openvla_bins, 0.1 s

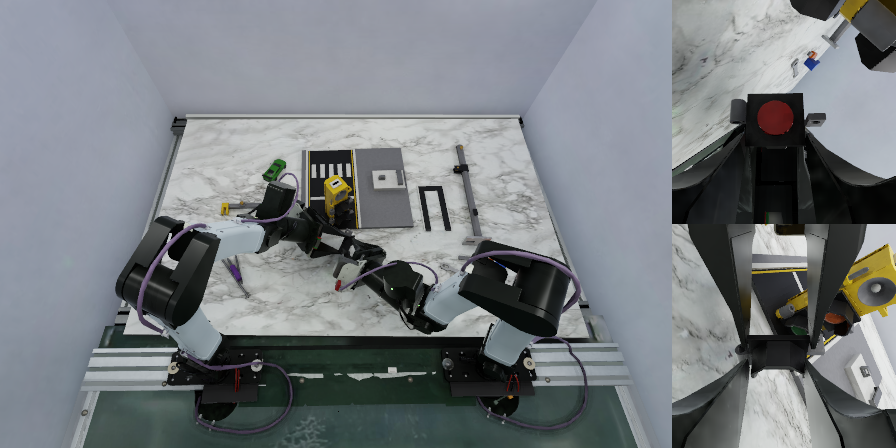R 37 59 848, -69 -52 50, 39 -85 -36, 38. L 9 45 850, 80 13 59, 38 -87 -32, 43. Camera 840, 0 -49 -87

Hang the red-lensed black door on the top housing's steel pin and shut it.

128 128 128 128 128 128 0 128 128 128 128 128 128 168
